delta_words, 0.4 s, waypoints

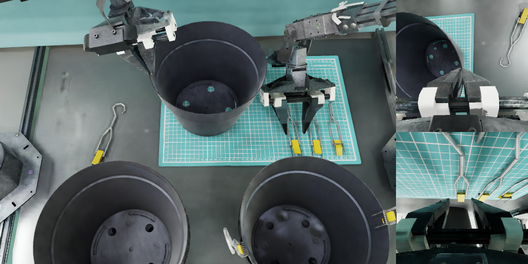R 201 728 378, 5 77 -64, 100 0 8, 38. L -109 588 441, 24 93 -28, -97 24 -2, 1. Camera 767, -2 89 45, 100 2 0

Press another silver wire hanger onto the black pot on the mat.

R down 20 away 1 cw 1 open 1 L left 1 down 2 near 1 tipleft 1 close 1
